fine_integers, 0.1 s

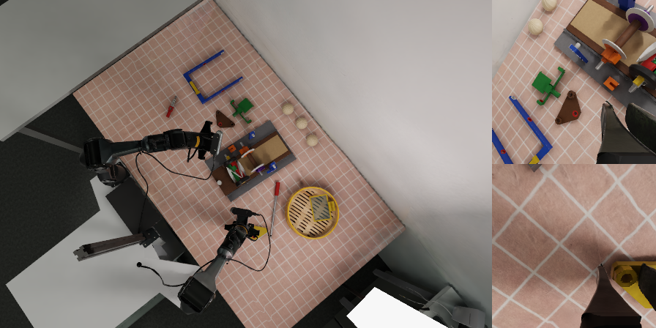R 294 -229 23, 17 0 -99, 66 -74 12, 36. L 422 98 207, 53 -19 -83, -75 -56 -35, 17. Camera 341 -178 1400, 9 11 -99, 78 -63 0
29393,-22936,2302,28660,10961,2482,3584,42194,9843,20745,-25446,14216,-8746,1697

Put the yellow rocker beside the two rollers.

29684,-23026,2306,28614,10827,2669,3614,42214,9834,20749,-25457,14220,-8737,1730
